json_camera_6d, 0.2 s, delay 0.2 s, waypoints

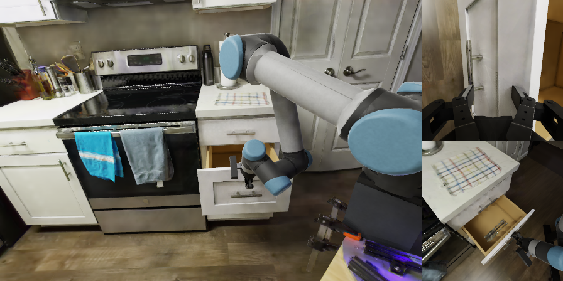R 163 174 956, 6 50 86, -2 -86 50, 54. Camera 355, -6 -89 -46
{"arm": {"position": [0.163, 0.174, 0.956], "rotation": [-0.998, 0.050, 0.042, -0.021, -0.863, 0.504], "gripper": 0.054}}

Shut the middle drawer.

{"arm": {"position": [0.163, 0.163, 0.978], "rotation": [-0.998, 0.049, 0.041, -0.023, -0.874, 0.486], "gripper": 0.053}}
